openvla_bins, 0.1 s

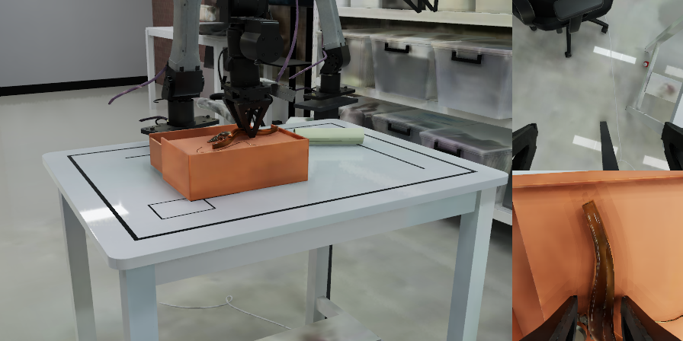R -16 -82 1142, 5 94 33, 42 28 -86, 31. L 473 -454 1620, 34 94 -3, -67 22 -71, 90. Camera 357, 0 -95 -30

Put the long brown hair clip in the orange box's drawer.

128 128 128 128 128 128 84 128 128 128 128 128 128 255
